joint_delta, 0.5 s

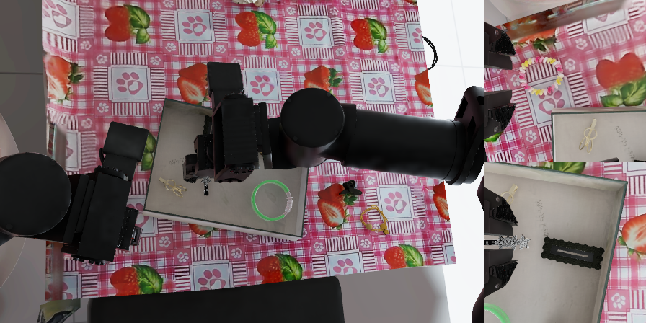R joints -55 -11 93 -80 -139 12 -74, 311 67 43, -1 1 -100, -2 -100 -1, 15. L joints -35 67 -71 -121 118 44 60, 217 238 77, 1 0 -100, -27 -96 0, 26. Camera 154 212 858, 21 -25 -95, -8 -97 23

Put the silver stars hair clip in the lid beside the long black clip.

R495510522531500504528485 L500500500500500500500499
